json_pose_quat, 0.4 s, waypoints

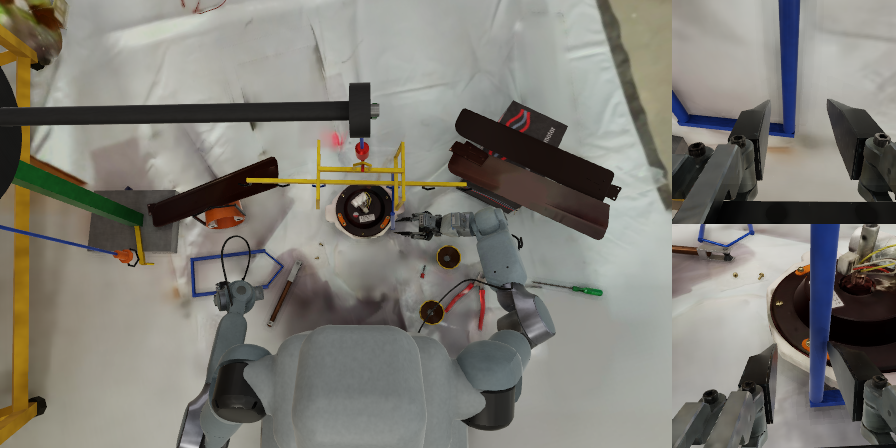R 401 -110 106, 5 88 -47, 100 -6 0, 35. L 180 490 54, 6 48 -87, -98 -13 -13, 37. Camera 127 -7 1591, 19 7 -98, 1 -100 -6
{"right": {"position": [0.401, -0.110, 0.106], "rotation": [0.352, -0.623, -0.589, -0.375], "gripper": 0.035}, "left": {"position": [0.180, 0.490, 0.054], "rotation": [0.209, -0.737, 0.627, 0.139], "gripper": 0.037}}

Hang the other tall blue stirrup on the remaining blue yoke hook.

{"right": {"position": [0.406, -0.113, 0.107], "rotation": [0.347, -0.626, -0.587, -0.379]}, "left": {"rotation": [0.209, -0.737, 0.627, 0.138], "gripper": 0.036}}
